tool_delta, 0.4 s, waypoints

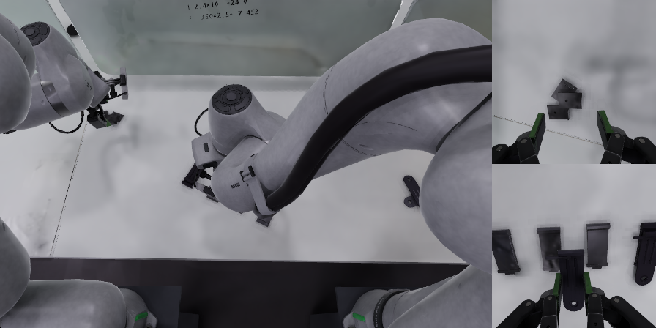R -33 789 333, -1 100 0, -88 -1 47, 30. L -413 793 542, -1 99 15, 23 15 -96, 70. Camera 849, -1 90 43, 100 1 0

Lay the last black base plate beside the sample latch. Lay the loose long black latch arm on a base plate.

R511542531500500498470 L503498514497504501501
